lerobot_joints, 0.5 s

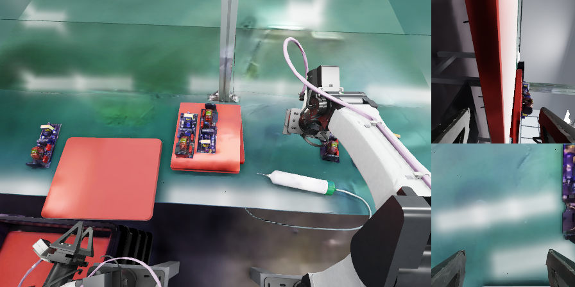R joints 2 105 84 -48 6 9, 426 -233 137, 35 -10 -93, -16 -99 5, 64. L joints 104 137 40 -62 68 70, 123 380 25, 98 -12 -14, 14 -2 99, 56. Camera 91 0 696, 44 2 -90, 5 -100 0
{"right_j1.pos": 2.0, "right_j2.pos": 105.5, "right_j3.pos": 83.9, "right_j4.pos": -47.9, "right_j5.pos": 6.4, "right_j6.pos": 9.3, "right_grip.pos": 71, "left_j1.pos": 104.0, "left_j2.pos": 136.7, "left_j3.pos": 40.3, "left_j4.pos": -61.9, "left_j5.pos": 67.6, "left_j6.pos": 69.7, "left_grip.pos": 62}

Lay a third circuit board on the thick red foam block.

{"right_j1.pos": -10.7, "right_j2.pos": 105.6, "right_j3.pos": 80.8, "right_j4.pos": -42.7, "right_j5.pos": -1.4, "right_j6.pos": -4.8, "right_grip.pos": 73, "left_j1.pos": 104.0, "left_j2.pos": 136.7, "left_j3.pos": 40.3, "left_j4.pos": -61.9, "left_j5.pos": 67.6, "left_j6.pos": 69.7, "left_grip.pos": 62}
